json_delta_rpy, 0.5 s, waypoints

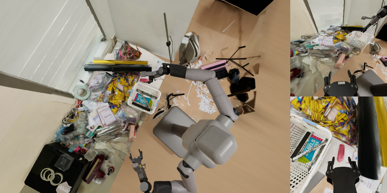R 617 -118 88, 33 33 -88, 71 -70 0, 57. L 259 426 154, 74 -32 -59, -40 -92 -1, 70. Camera 395 158 1406, 10 -10 -99, -74 -68 0

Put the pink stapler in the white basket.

{"right": {"position": {"x": 3.5, "y": 3.9, "z": -18.9}, "rotation": {"roll": 0.2, "pitch": 0.4, "yaw": -8.0}}}
